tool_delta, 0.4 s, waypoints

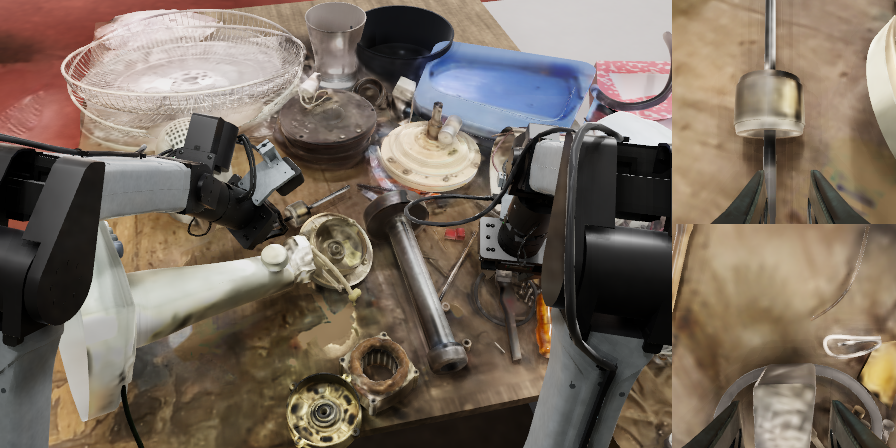R 245 658 500, 2 99 15, 99 0 -14, 43. L -92 646 584, 49 77 41, 61 3 -79, 22. Camera 681, 0 74 67, 100 0 0

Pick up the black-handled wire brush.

R496500505501500500457 L484506505497494497499
